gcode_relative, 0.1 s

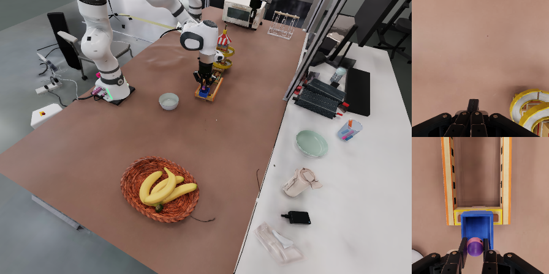R 497 -320 121, 0 -1 -100, 99 10 0, 25. L 569 246 280, 0 0 -100, 11 -99 0, 0. Camera 851 -1151 851, -20 55 -81, 90 43 7

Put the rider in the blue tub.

T1 G91 G1 X0.3 Y0.7 Z-3.2 A0.0 B0.0 C0.0 S0.2
T2 G91 G1 X0.1 Y1.3 Z0.3 A0.0 B0.0 C0.0 S0.5
